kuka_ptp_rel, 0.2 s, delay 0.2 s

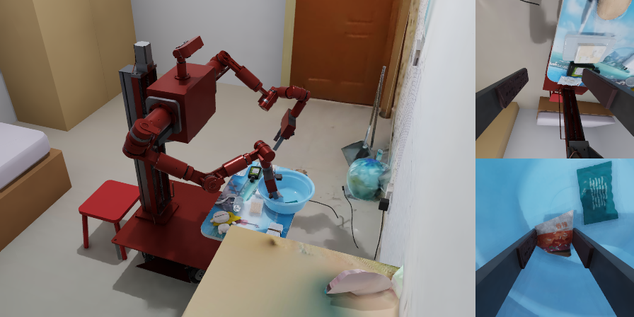R joints 149 -108 -131 -51 28 89 21, 425 21 41, 20 23 -95, 41 -90 -13, 47. L joints -136 -77 136 -88 -68 121 -73, 349 288 140, -41 -9 -91, 24 -97 -1, 80. Camera 784 -1473 1279, -28 78 -56, 94 34 0

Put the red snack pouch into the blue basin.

R: PTP_REL {A1 -0.32, A2 0.32, A3 0.20, A4 -0.36, A5 0.15, A6 -0.26, A7 0.08}
R: GRIP(64.7)
L: GRIP(78.3)
